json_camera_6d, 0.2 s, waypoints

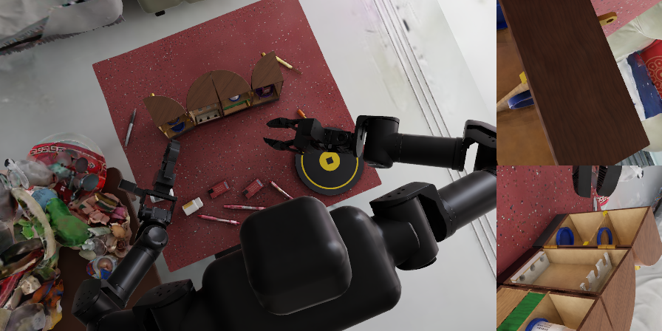R 63 -98 1173, -86 -15 49, 24 -96 13, 39. L -238 -67 1252, 21 -95 25, 40 -15 -91, 53. Camera 1349, 0 -13 -99
{"right": {"position": [0.063, -0.098, 1.173], "rotation": [-0.455, -0.230, -0.860, 0.238, -0.962, 0.131], "gripper": 0.039}, "left": {"position": [-0.238, -0.067, 1.252], "rotation": [-0.893, -0.288, -0.346, 0.398, -0.148, -0.905], "gripper": 0.053}}

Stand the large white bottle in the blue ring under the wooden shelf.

{"right": {"position": [0.063, -0.098, 1.173], "rotation": [-0.457, -0.229, -0.859, 0.238, -0.963, 0.130], "gripper": 0.039}, "left": {"position": [-0.242, -0.057, 1.253], "rotation": [-0.810, -0.410, -0.420, 0.502, -0.112, -0.858], "gripper": 0.054}}
